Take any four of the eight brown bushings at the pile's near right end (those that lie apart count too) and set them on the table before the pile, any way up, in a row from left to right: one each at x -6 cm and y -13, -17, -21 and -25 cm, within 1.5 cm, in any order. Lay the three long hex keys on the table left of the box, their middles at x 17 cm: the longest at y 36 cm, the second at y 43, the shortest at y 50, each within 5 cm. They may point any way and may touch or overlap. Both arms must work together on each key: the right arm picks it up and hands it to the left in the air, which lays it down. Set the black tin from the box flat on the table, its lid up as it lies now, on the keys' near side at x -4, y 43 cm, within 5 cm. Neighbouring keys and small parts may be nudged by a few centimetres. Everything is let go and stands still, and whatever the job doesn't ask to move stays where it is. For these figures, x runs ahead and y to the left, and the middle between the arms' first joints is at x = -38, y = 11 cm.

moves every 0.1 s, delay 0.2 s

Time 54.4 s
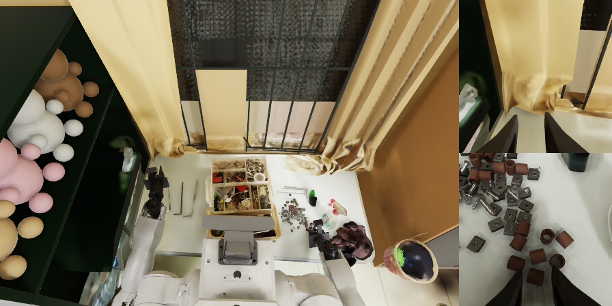C556 R594851363489570571599500516025e608787219 L408770411486517598599500514023e396805260

R501499502500500500492
R501499502500500500492
R501499501501500500493
R501499501500500500494
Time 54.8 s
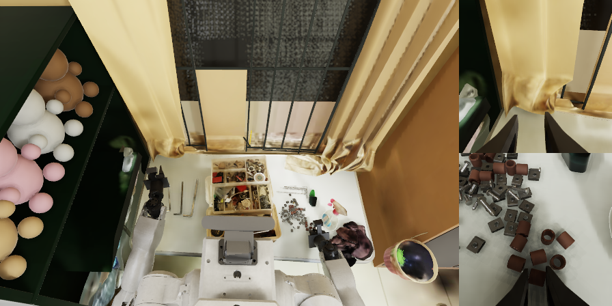C556 R594851363489569571599499516015e608787219 L408770411486517598599500514023e396805260

R501499500500500500495
R500499501500500500506
hold
hold
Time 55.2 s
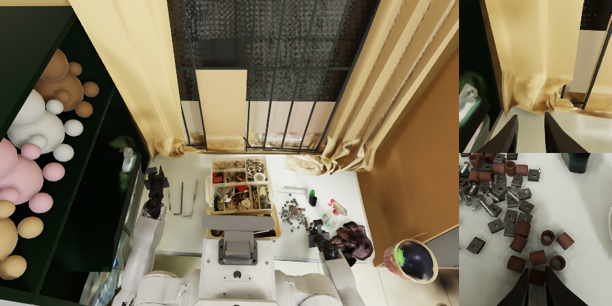C556 R594851364489569571599499516014e608787219 L408770411486517598599500514023e396805260

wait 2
R501489498
R501479496
R485475491
R468482482
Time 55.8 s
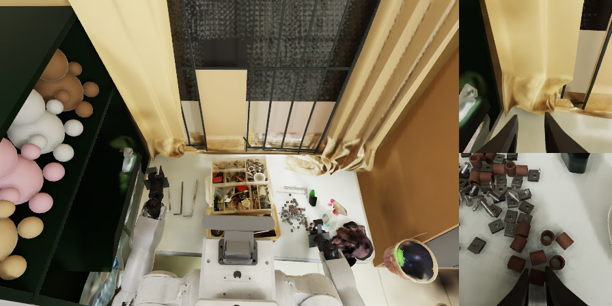C556 R595848364489570571599500516014e608787219 L408770411486517598599500514023e396805260

R450493478
R442501476
R443503478
R449502480
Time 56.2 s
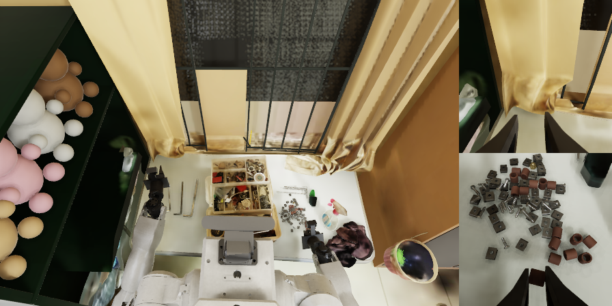C556 R578842357488569571599499517014e603786213 L408770411486517598599500514023e396805260

R461505487
R472509490e481505492
R489513496
R498515499
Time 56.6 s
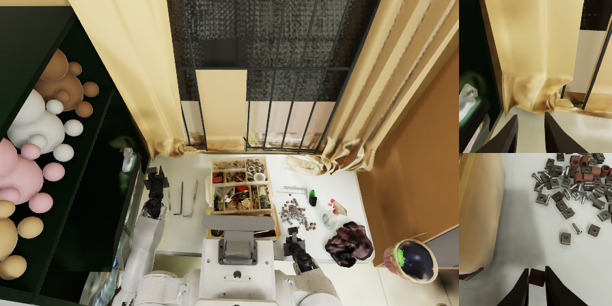C556 R561844351487570571598500517014e595788209 L408770411486517598599500514023e396805260

R501514500
R501510501
R500503502501500500514
R500500501501500500513
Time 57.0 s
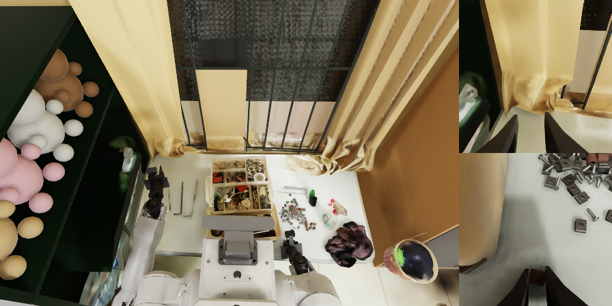C556 R560850350488570570599500516014e592789208 L408770411486517598599500514023e396805260

R500500501501500500508
hold
hold
hold
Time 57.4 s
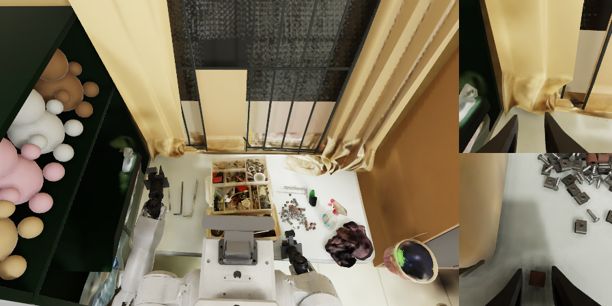C556 R560850350489570571599500516026e591790208 L408770411486517598599500514023e396805260

R500489500500503500500
R501479500500507500500
R513475505501513500500
R525479509500517501500
R541494513499518501500
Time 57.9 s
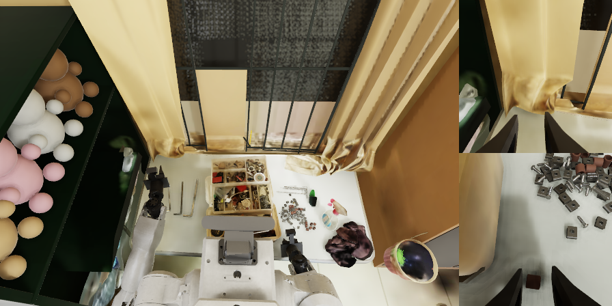C556 R561845351494569572599499510026e588791208 L408770411486517598599500514023e396805260

R546503517500517501500e479515511
R544506517501515500500
R537506515500513500500
R527505511500510500500
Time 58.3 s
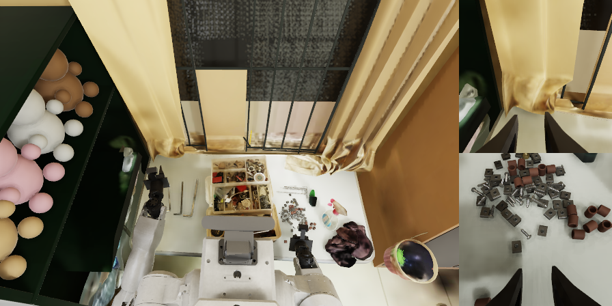C556 R577843356510569571599500486026e578795209 L408770411486517598599500514023e396805260

R519504509500508501500
R509502505500504501500e501503506
R505500502e505500502
hold
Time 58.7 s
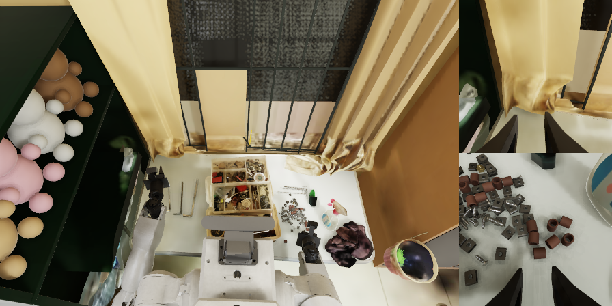C556 R588845360520569570596499473026e574799213 L408770411486517598599500514023e396805260

hold
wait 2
R502502506
R503503512
R505505516
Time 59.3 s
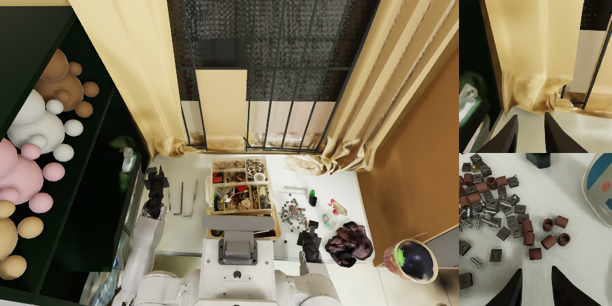C556 R589845360520569569596500473026e575799214 L408770411486517598599500514023e396805260

R505506517
R503509512e511503512
R500510507e512501507
R501507503
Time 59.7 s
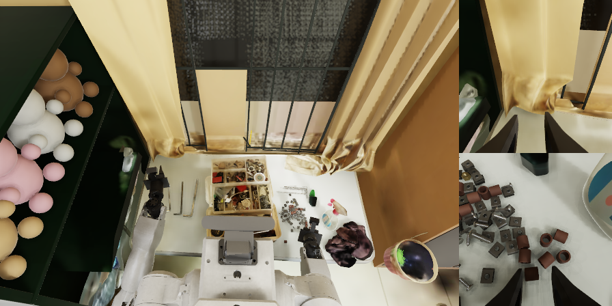C556 R591848365520569569596500472026e576802219 L408770411486517598599500514023e396805260

R502506501
R501504500500500500495
R500502500500500500495
R500500500500500500492
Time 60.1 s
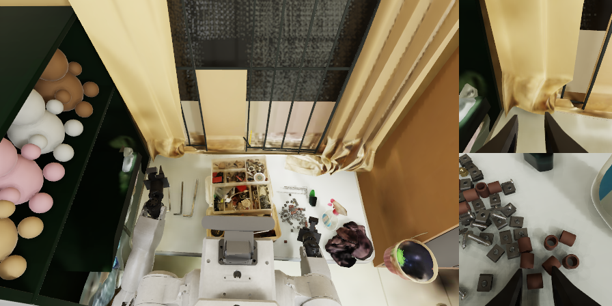C556 R591851366520570569596500473025e579802220 L408770411486517598599500514023e396805260

R500500500500500500492
R500500500500500500492
R500500500500500500494
R500500500500500500495
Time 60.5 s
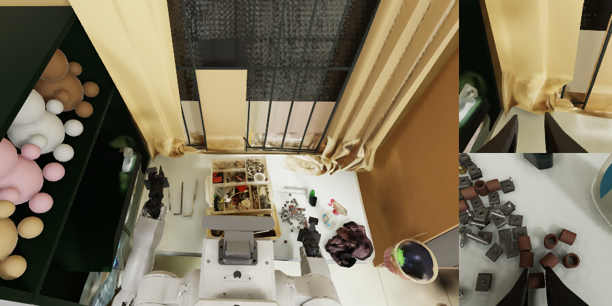C556 R591851366520570569596500473014e579802220 L408770411486517598599500514023e396805260

R500500500500500500495
R500500500500500500495
R500500500500500500506
hold
